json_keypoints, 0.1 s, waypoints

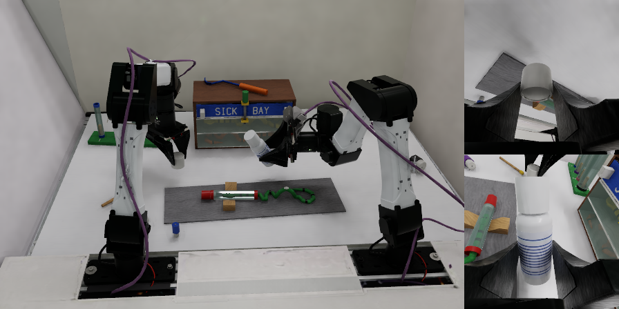R 343 -28 99, 9 100 -4, 97 -8 24, 42. L 360 216 77, -1 0 -100, 71 -71 -1, 39. Camera -765 120 822, 83 -5 -55, -5 -100 0
{"right": {"points": [332.0, -147.9, 103.6, 312.7, -26.0, 91.2, 373.0, -30.9, 106.1]}, "left": {"points": [361.0, 216.3, 196.9, 380.9, 195.3, 76.7, 339.2, 237.2, 77.1]}}

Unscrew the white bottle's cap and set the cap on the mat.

{"right": {"points": [332.6, -148.3, 103.6, 333.8, -28.1, 96.3, 353.1, -29.7, 101.1]}, "left": {"points": [366.2, 215.9, 187.0, 371.1, 207.3, 67.0, 356.9, 221.3, 67.1]}}
